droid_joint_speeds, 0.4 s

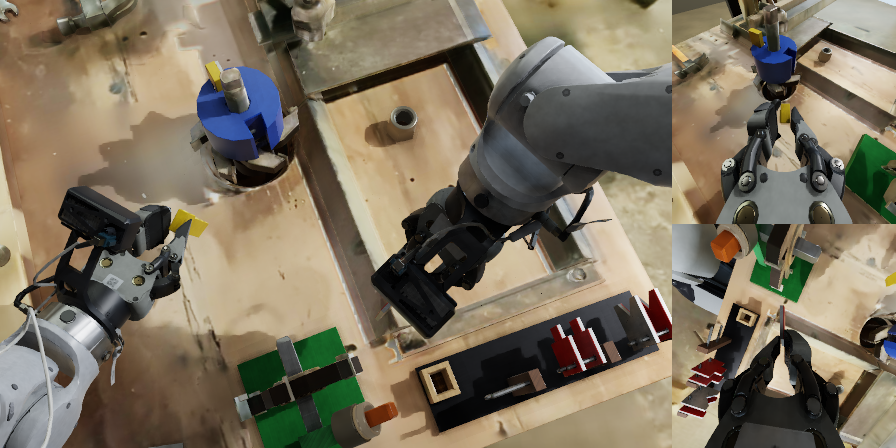R joints 43 -53 -44 -105 -21 -53 12, 343 -78 166, -20 47 -86, 89 46 4, 4. L joints -39 -68 87 -108 -26 -3 54, 486 147 133, 65 -66 -37, -71 -71 0, 13. Camera 223 42 798, 30 -9 -95, -29 -96 0

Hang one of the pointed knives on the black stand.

[0.22, -0.30, -0.32, 0.08, -1.23, -0.16, -1.40, 1.00, 0.00, 0.00, 0.00, 0.00, 0.00, 0.00, 0.00, 1.00]
